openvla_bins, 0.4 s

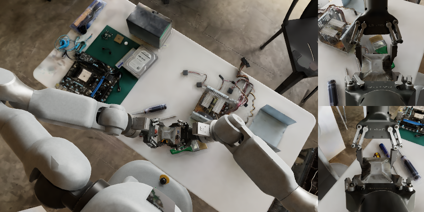R 41 124 1054, -65 15 75, 7 -96 26, 74. L 20 122 1055, 58 26 77, -9 96 -25, 73. Camera 1148, 0 -26 -97

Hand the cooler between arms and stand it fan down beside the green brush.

127 128 128 127 128 128 83 128 128 128 128 128 128 96
